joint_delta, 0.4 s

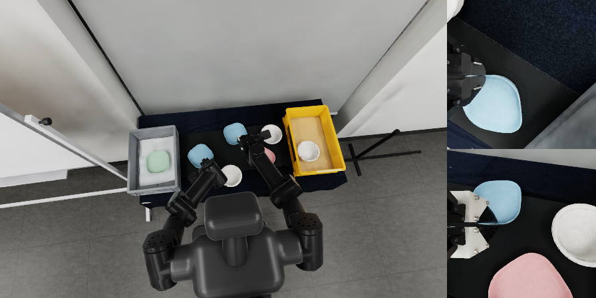R joints -37 -8 35 -49 -117 -7 -52, 614 -129 30, 36 9 -93, -90 -22 -37, 4. L joints -34 1 -53 -53 167 -59 15, 498 89 31, 38 4 -92, 77 54 34, 2. Camera 45 17 1477, 35 -2 -94, -11 -99 -2

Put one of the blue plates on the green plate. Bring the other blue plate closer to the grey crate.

R508495499470501490481496 L502512495459497469514498
